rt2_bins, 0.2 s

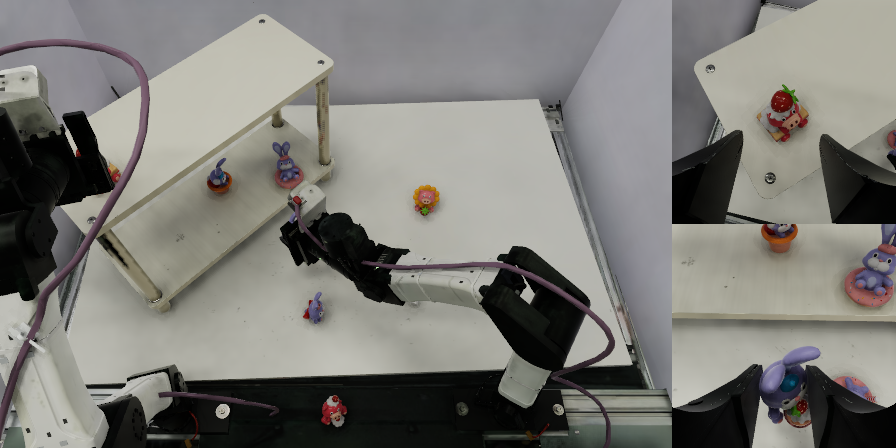R 305 93 135, 66 68 -31, 72 -70 0, 35. L 239 358 434, 88 20 -43, 22 -97 0, 64. Camera -165 9 952, 51 0 -86, -1 -100 0

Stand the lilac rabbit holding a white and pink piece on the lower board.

0 158 148 122 131 129 131 255 128 128 128 128 128 128 58
